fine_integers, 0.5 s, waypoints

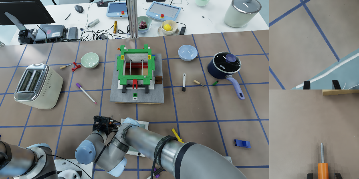R 315 165 16, 50 -7 -86, -14 -99 -1, 27. L -73 758 337, -1 0 -100, -50 -86 0, 28. Camera 182 -28 795, 41 4 -91, -2 -100 -6
31519,16484,1623,29969,-2155,8075,2737,-7281,75827,33721,-30322,8206,146,2789

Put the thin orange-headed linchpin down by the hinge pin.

31579,16531,1681,29861,-2256,8034,2,-7365,75820,33723,-30326,8187,150,2737
